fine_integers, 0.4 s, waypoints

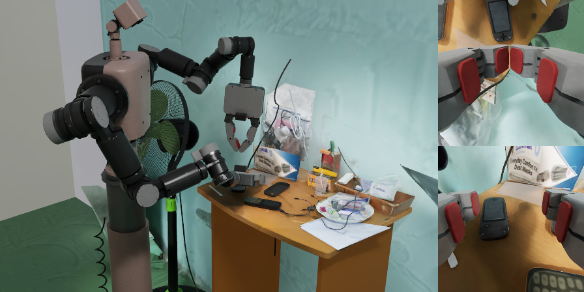R 442 112 53, 13 92 -37, 99 -15 -3, 106. L 406 209 121, -7 4 -100, -98 18 8, 10. Camera 530 -1713 842, -10 93 -34, 99 11 0
44225,11152,5291,-16232,-13586,-10666,10590,40628,20894,12148,19832,-23940,-1120,963

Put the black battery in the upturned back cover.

41231,11346,5645,-15495,-14751,-9683,10600,40639,20916,12143,19842,-23938,-1124,936
